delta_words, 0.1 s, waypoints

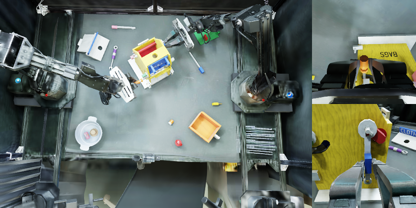R 50 958 463, -86 2 -51, -51 -3 86, 9. L -81 949 277, 41 87 26, -50 -2 86, 13. Camera 1064, 1 98 19, 100 -1 0

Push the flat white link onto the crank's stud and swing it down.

R right 5 up 1 near 11 tipnear 9 tipright 5 close 9 L right 0 tipaway 0 close 13
